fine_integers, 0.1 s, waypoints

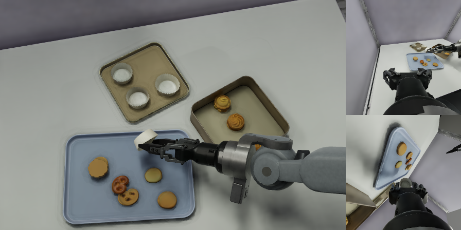R 491 64 78, 46 82 -34, -37 52 76, 56. L 296 346 164, 78 -20 -60, -25 -97 1, 102. Camera 142 79 1005, 40 -8 -91, -20 -98 0
49129,6413,7827,-1216,21616,12836,5555,29632,34611,16374,26824,-3310,13486,10180

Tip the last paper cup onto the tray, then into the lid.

56637,5197,10497,8745,23314,14807,5338,29632,34611,16374,26824,-3310,13486,10180
